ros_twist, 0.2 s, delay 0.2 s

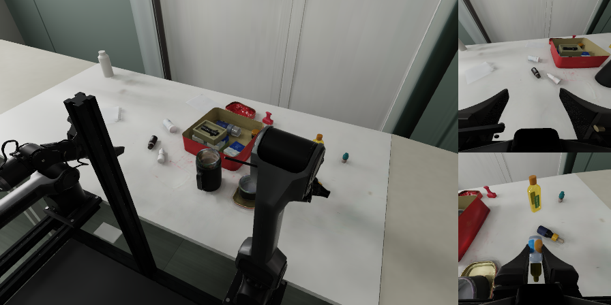R 346 -306 60, 77 5 -64, -3 -99 -12, 20. L 166 281 126, 88 -6 -46, -10 -99 -5, 100. Camera -285 -358 703, 67 32 -67, 43 -90 0

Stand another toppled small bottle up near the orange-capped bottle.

right_twist: {linear: {x: 0.066, y: -0.040, z: 0.024}, angular: {x: 0.76, y: 0.09, z: -0.88}}
right_gripper: {position: 0.000}
left_twist: {linear: {x: 0.000, y: 0.000, z: 0.000}, angular: {x: 0.00, y: 0.00, z: 0.00}}
left_gripper: {position: 0.100}
